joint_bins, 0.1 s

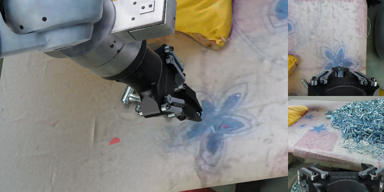R joints -112 77 72 135 20 -33 -39, 297 -330 111, 78 23 -58, 26 -96 -3, 103. L joints 125 72 -63 -92 -68 32 33, 473 126 44, 1 0 -100, -100 3 -1, 13. Camera 109 -233 710, 46 49 -74, 4 -84 -54

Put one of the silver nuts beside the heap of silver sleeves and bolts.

128 128 128 128 128 128 128 255 126 133 132 128 120 124 126 19
